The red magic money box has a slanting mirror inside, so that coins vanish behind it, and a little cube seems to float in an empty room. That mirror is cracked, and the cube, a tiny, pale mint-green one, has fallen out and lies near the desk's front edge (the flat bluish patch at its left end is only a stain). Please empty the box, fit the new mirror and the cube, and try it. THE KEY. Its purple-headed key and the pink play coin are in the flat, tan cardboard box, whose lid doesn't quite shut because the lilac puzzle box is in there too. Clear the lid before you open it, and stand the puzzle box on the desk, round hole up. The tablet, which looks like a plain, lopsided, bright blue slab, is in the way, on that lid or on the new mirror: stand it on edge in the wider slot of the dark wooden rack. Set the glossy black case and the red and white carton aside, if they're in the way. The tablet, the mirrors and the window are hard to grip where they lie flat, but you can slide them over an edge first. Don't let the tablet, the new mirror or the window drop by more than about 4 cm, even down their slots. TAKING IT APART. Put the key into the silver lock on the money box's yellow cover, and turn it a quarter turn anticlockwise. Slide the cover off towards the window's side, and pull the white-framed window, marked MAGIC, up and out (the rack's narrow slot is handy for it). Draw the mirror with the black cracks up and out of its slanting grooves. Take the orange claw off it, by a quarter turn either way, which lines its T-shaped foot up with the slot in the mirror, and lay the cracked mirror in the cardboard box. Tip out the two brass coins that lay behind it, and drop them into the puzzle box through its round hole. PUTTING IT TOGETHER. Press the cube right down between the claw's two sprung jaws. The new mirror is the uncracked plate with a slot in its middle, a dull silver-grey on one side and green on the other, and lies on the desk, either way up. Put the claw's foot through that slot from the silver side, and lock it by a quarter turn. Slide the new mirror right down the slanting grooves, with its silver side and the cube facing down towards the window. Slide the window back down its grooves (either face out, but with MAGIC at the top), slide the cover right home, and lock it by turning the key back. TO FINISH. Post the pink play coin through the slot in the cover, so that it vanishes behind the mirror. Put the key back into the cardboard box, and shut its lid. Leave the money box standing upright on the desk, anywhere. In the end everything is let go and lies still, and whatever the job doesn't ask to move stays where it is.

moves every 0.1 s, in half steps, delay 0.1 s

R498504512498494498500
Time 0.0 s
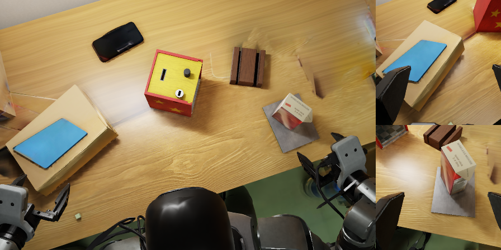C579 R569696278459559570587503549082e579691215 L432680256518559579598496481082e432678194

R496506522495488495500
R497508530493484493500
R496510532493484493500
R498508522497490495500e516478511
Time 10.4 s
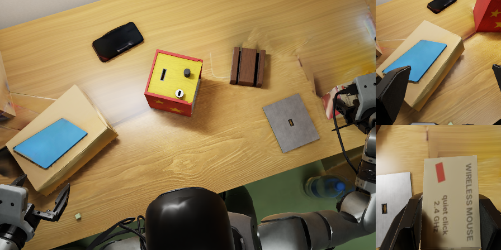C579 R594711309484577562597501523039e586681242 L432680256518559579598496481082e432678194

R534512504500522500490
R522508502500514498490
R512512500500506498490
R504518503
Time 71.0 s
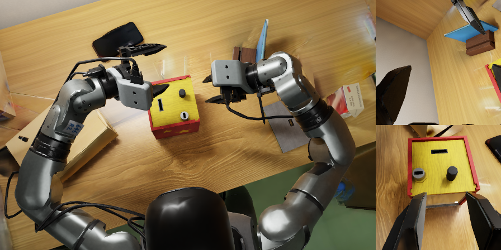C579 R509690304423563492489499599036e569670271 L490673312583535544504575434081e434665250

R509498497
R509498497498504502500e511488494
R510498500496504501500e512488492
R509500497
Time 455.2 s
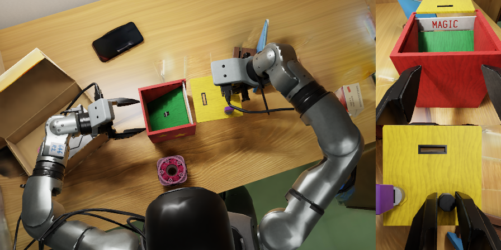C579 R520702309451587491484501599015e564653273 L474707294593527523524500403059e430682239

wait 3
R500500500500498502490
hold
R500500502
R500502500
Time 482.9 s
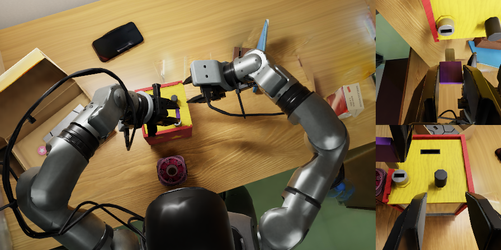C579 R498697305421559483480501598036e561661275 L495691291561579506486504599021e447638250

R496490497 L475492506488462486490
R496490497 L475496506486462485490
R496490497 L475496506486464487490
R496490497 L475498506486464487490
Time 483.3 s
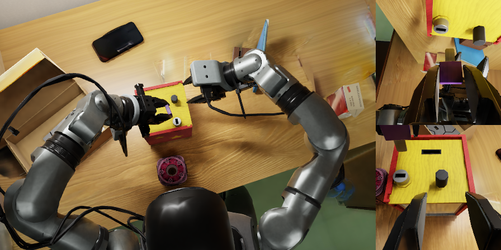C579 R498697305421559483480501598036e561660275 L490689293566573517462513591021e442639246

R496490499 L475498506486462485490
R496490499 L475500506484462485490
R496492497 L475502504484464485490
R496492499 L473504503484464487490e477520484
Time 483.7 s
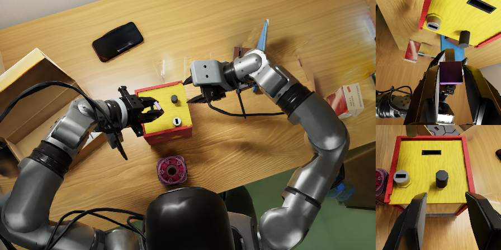C579 R498696304421559483480501598036e561660275 L485688294567569526445523580021e439640242

R496492499 L473504503484464487490e478520484
R496492499 L486502501489478492490
R496492499 L492502501489482492490
R496494497 L487504502490480490490
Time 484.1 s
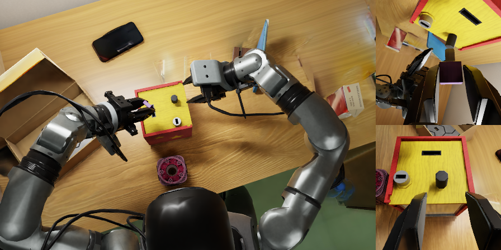C579 R498696304421558483480501598036e561660275 L480688295566567534432533565021e435642239

R496496497 L486504501490478490490
L484508501487480492490
L486508500487480494490
L486506501489480494490
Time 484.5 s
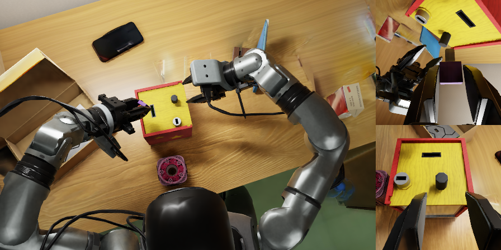C579 R498696304420558483480501598036e561660275 L478688295565565539427540555021e434643237

L487506502491484494490
L490506500491486494490
L490506500491486494490
L490508500491486494490
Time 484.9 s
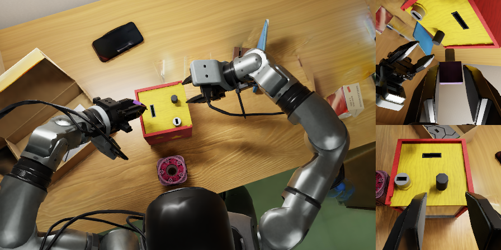C579 R497696304420558483479501598036e561660275 L475689296564564542424546545021e433644236

L492506501493490495490
L494506501494490497490
L492506501494490497490e492514499
L496506499494492497490e494512499
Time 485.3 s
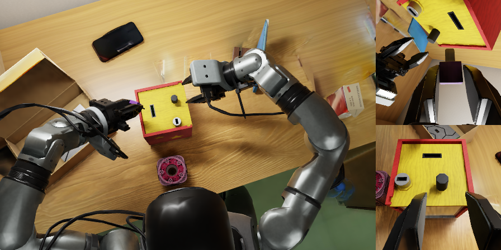C579 R497695304420558483479501598036e561660275 L473690296562564546421550537021e432645235

L500502500494496497490
L500498502496494497490
L496502501494492497490
L496504499495492495490
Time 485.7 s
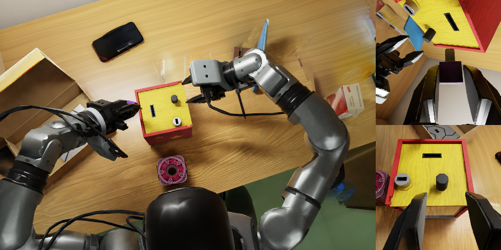C579 R497695304420558483479501598036e561660275 L472690296561564547421552532021e432646235

L496504499495492495490
L494506501492492497490
L494508499492492497490
L494506499494492497490
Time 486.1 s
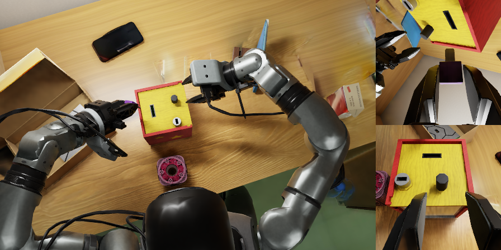C579 R497695304420558483479501598036e561660275 L471690297560563548421555527021e431647234

L498506498496496497490
L502506498
L504504499
L504504499
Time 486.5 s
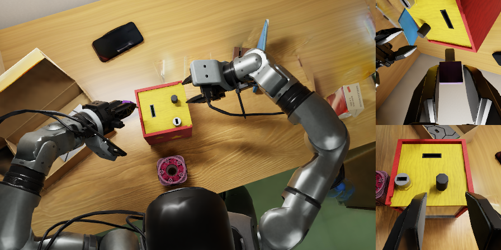C579 R497695304420558483479501598036e561660275 L470690297560563549421556524021e431647234

L504504499
L504504499
L504504499
L502504498
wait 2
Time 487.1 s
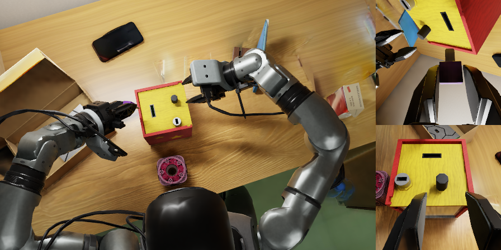C579 R497695304420558483479501598036e561660275 L470691296560564548421556524021e431647234

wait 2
L502498502500498500490e500500502
L497498508498494498490e500502502
L492500513495486493490e500504502
L484500522494476489490e498508502
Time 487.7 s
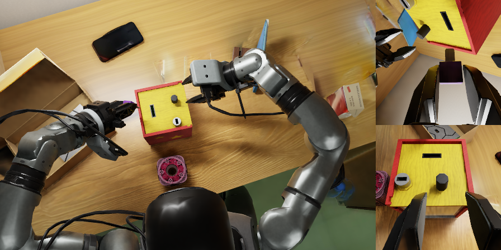C579 R497695304420558483479501598036e561660275 L470691297559564549421557521021e431647234

L477500528493468484490e496510501
L467500535489460480490e496514501
L457504537486452477490e494516501
L447508537484446475490e494518499
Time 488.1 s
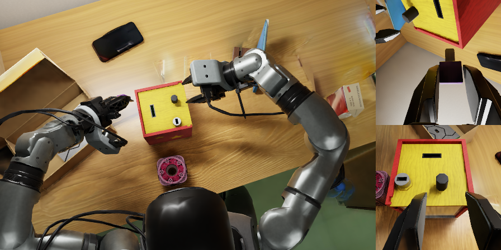C579 R497695304420558483479501598036e561660275 L465693302553562557425566498021e430650235

L439512534480442474490e492518499
L432518529476440473490e492520499
L427522520471438470490e492520497
L427526509467436468490e493520495
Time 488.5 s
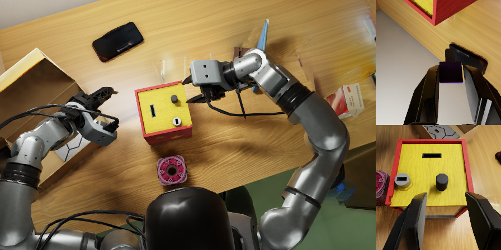C579 R497695304420558483479501598036e561660275 L455698306542565563439572466021e429653235

L427530501465436467490e493518493
L431534490464440465490e493518493
L434536480464442465490e493518493
L442534473462446463490e494516491
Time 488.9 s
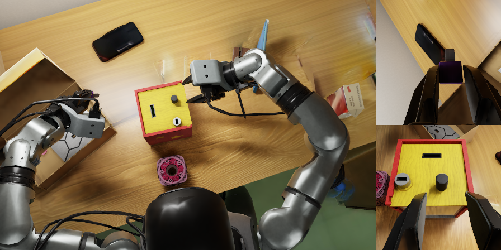C579 R497695304420558483479501598036e561660275 L441707304530575560477566429021e428657234

L451530469464450463490e495516491
L459524466466456463490e495514491
L467520466469460466490e496512489
L475514469475466467490e496510489
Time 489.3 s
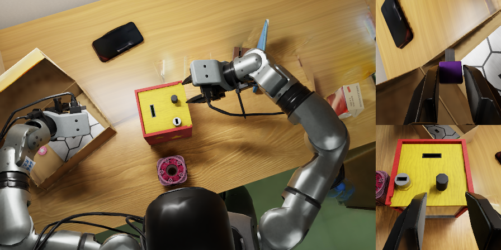C579 R497695304420558483479501598036e561660275 L434713298530581550508550414021e427660233

L483508473479470470490e497508491
L486504477484476475490e497504491
L489500482489482482490e499502494
L492500488494488489490e499502494
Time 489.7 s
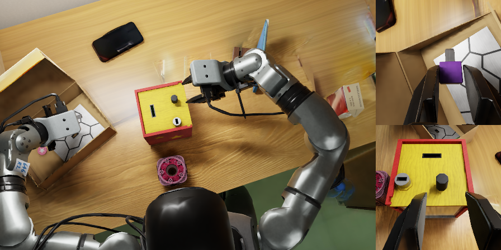C579 R497695304420558483479501598036e561660275 L431716293536582545532534412021e426661232

L493500493495494493490e499502496
L495498495
L496494501
L500494500
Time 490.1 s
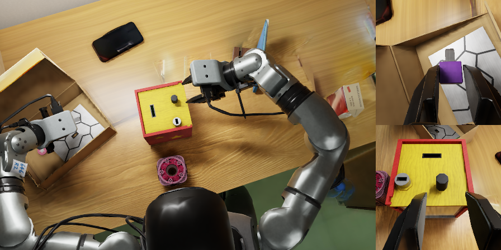C579 R497695304420558483479501598036e561660275 L431716292537582543535531411021e426662231

L498496500
hold
L498496500
L498496500
L498496500
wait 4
L487506494495490495490
L476514486488480488490
L469520480482472485490
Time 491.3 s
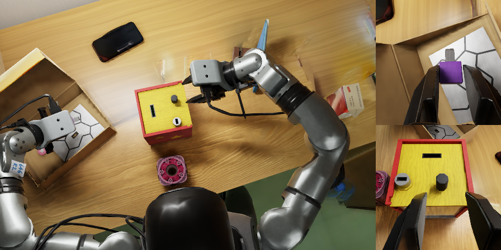C579 R497695304420558483479501598036e561660275 L429716291538582544540528413021e426662231

L467524478479470482490
L468526476479470482490
L466526476479468482490
L466524476481468482490
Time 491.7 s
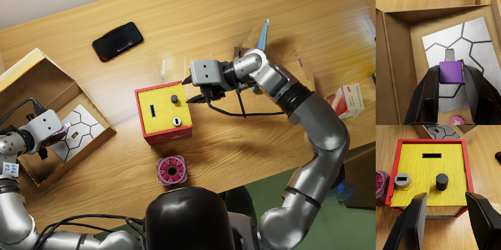C579 R497695304420558483479501598036e561660275 L424719288539582541555515418021e426664232

L466524474479470482490
L475538481486480487490
L486548489493490495490
L493554495
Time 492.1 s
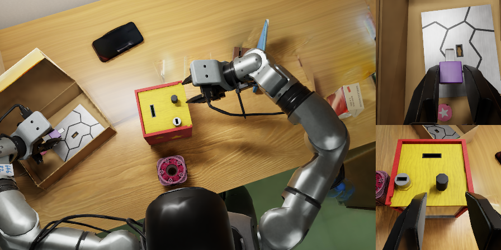C579 R497695304420558483479501598036e561660275 L420725285541582540568502427021e427667234

L492554497
L490536498499498504519
L490514500501496504519
L492502499499498504515
